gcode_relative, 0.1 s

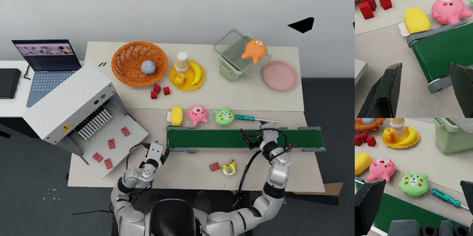R 351 -292 226, 84 34 -43, 38 -93 -1, 82. L 302 59 126, 81 -31 -50, -36 -93 -2, 48. Camera 79 -5 1034, 36 0 -93, 0 -100 0

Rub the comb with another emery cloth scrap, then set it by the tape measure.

T2 G91 G1 X-1.6 Y14.8 Z-0.1 A0.0 B-0.1 C3.1 S47.9
